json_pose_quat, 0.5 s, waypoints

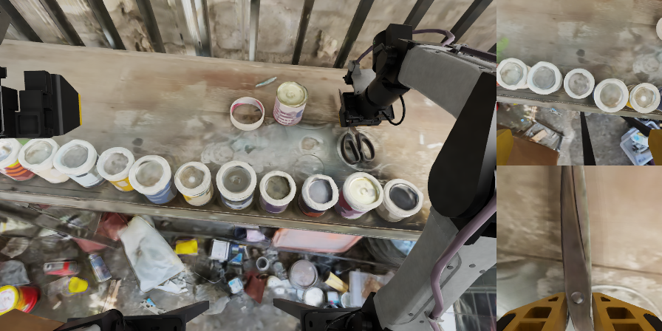R 434 -268 35, 19 1 -98, 5 -100 -1, 16. L 273 252 312, 45 -2 -89, 0 -100 2, 94. Camera 78 3 584, 41 -3 -91, -3 -100 2
{"right": {"position": [0.434, -0.268, 0.035], "rotation": [0.005, -0.995, -0.022, -0.097], "gripper": 0.016}, "left": {"position": [0.273, 0.252, 0.312], "rotation": [0.012, 0.973, 0.002, 0.232], "gripper": 0.094}}

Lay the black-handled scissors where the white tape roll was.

{"right": {"position": [0.432, -0.265, 0.014], "rotation": [0.005, -0.996, -0.019, -0.084], "gripper": 0.000}, "left": {"rotation": [0.012, 0.972, 0.002, 0.233]}}
